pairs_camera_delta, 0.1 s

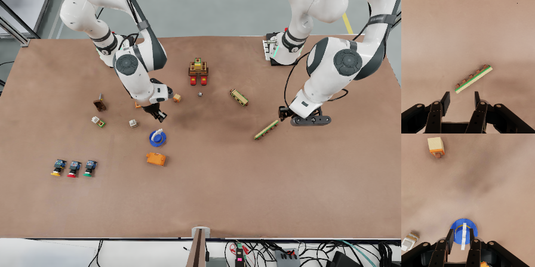R -200 -72 868, 7 39 92, 80 53 -28, 31. L 377 -65 783, 2 33 94, -100 2 1, 46. Camera 928, -2 -33 -94

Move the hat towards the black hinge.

R: position x=-8 y=+18 z=+3 rotation rx=+2.0 ry=+0.5 rz=+2.5 grip=-1 | L: position x=+0 y=+0 z=+0 grip=-1
